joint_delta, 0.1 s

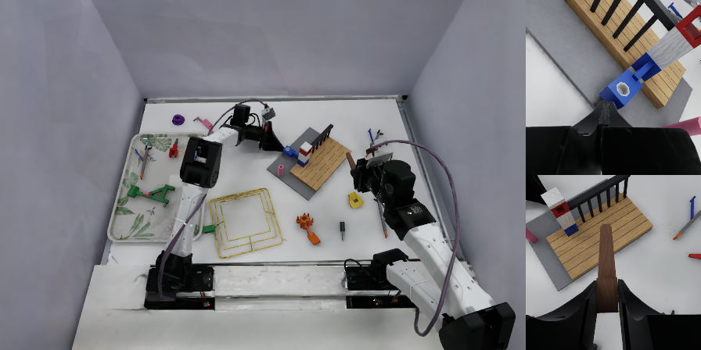R joints 14 41 32 -12 0 0, 280 -233 199, 89 23 -39, 25 -97 0, 20. L joints -18 153 115 -2 74 9, 482 -23 38, -10 -98 -16, -86 0 51, 0. Camera -173 54 959, 50 0 -87, -1 -100 0

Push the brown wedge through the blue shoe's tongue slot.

R500500500500500500480 L479476472538476471500
